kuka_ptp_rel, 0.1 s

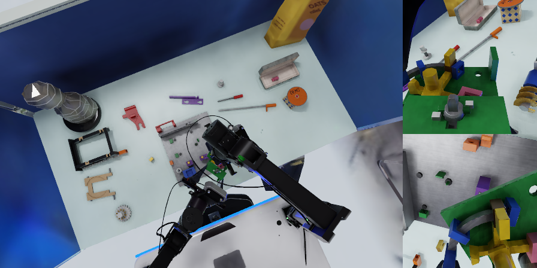R joints 29 102 99 -70 -8 113, 334 -92 182, 18 24 -95, -97 -9 -21, 7. L joints -57 89 40 31 -7 15, 259 -68 150, 59 -74 -32, -80 -53 -27, 68. Camera 284 -35 968, 14 -6 -99, -37 -93 0

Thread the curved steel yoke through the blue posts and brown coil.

R: PTP_REL {A1 -0.16, A2 -0.24, A3 -0.36, A4 0.11, A5 -0.08, A6 1.92}
R: GRIP(0.0)
L: GRIP(26.6)
